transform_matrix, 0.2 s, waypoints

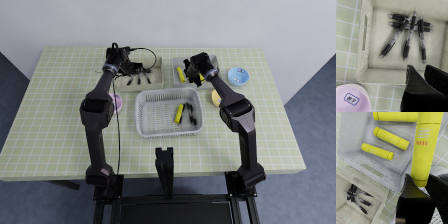R 481 -83 125, 31 10 -95, -83 -46 -32, 24. L 516 214 128, 34 -7 -94, 15 -98 12, 21. Camera -138 14 894, 48 2 -87, 0 -100 -2
right matrix: 0.462 -0.832 0.306 0.481 -0.885 -0.455 0.098 -0.083 0.058 -0.316 -0.947 0.125; gripper: 0.024
left matrix: 0.927 0.153 0.342 0.516 0.185 -0.980 -0.066 0.214 0.325 0.124 -0.938 0.128; gripper: 0.021

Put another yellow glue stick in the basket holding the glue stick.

right matrix: 0.222 -0.910 0.351 0.543 -0.974 -0.192 0.118 -0.099 -0.040 -0.368 -0.929 0.099; gripper: 0.014
left matrix: 0.928 0.146 0.343 0.515 0.180 -0.981 -0.067 0.213 0.327 0.124 -0.937 0.129; gripper: 0.022
